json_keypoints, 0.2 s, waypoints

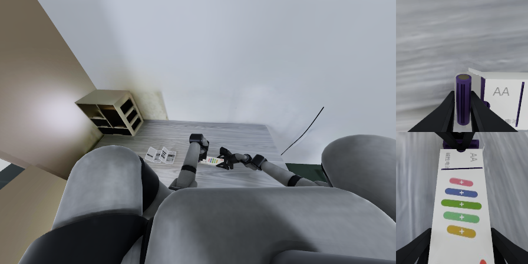R 433 -72 16, 16 77 -62, 98 -21 0, 54. L 459 55 15, 13 -2 -99, -20 -98 0, 15. Base. Camera 65 58 680, 70 0 -72, -1 -100 -1
{"right": {"points": [413.5, -163.8, 90.5, 396.4, -63.9, 16.2, 469.2, -79.3, 16.1]}, "left": {"points": [442.6, 58.0, 133.7, 455.0, 38.0, 14.7, 462.1, 72.6, 14.9]}, "base": [0.0, 0.0, 0.000]}

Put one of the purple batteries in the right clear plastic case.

{"right": {"points": [413.6, -163.2, 92.7, 398.8, -63.8, 18.4, 467.2, -78.1, 18.5]}, "left": {"points": [442.3, 57.6, 134.1, 455.2, 39.7, 15.2, 461.1, 69.0, 15.2]}}
